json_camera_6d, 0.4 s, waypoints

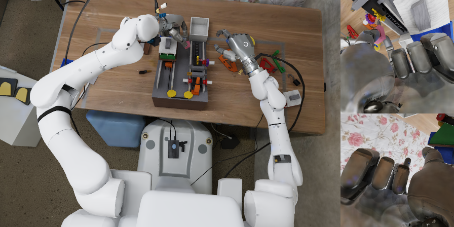R 206 -317 904, -50 -41 76, -12 90 41, 30, tips -62 -141 236, -58 -180 237, -29 -143 139, -8 -144 134, 11 -149 126. L 64 -287 849, 35 51 78, 1 -84 54, 10, tips -59 157 217, -59 176 219, -33 153 124, -12 156 120, 8 161 112. Camera 1037, 0 -20 -98
{"right": {"position": [0.206, -0.317, 0.904], "rotation": [0.857, -0.118, 0.501, -0.118, 0.903, 0.414], "gripper": 0.030, "thumb": [-0.062, -0.141, 0.236], "index": [-0.058, -0.180, 0.237], "middle": [-0.029, -0.143, 0.139], "ring": [-0.008, -0.144, 0.134], "little": [0.011, -0.149, 0.126]}, "left": {"position": [0.064, -0.287, 0.849], "rotation": [-0.935, 0.188, 0.300, 0.006, -0.839, 0.544], "gripper": 0.010, "thumb": [-0.059, 0.157, 0.217], "index": [-0.059, 0.176, 0.219], "middle": [-0.033, 0.153, 0.124], "ring": [-0.012, 0.156, 0.120], "little": [0.008, 0.161, 0.112]}}

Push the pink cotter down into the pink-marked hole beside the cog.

{"right": {"position": [0.206, -0.317, 0.904], "rotation": [0.857, -0.117, 0.502, -0.120, 0.903, 0.413], "gripper": 0.032, "thumb": [-0.061, -0.142, 0.236], "index": [-0.058, -0.179, 0.237], "middle": [-0.029, -0.143, 0.139], "ring": [-0.008, -0.144, 0.134], "little": [0.011, -0.149, 0.126]}, "left": {"position": [0.125, -0.291, 0.915], "rotation": [-0.997, 0.028, 0.070, 0.013, -0.852, 0.524], "gripper": 0.000, "thumb": [-0.059, 0.157, 0.217], "index": [-0.059, 0.176, 0.219], "middle": [-0.033, 0.153, 0.124], "ring": [-0.012, 0.156, 0.120], "little": [0.008, 0.161, 0.112]}}
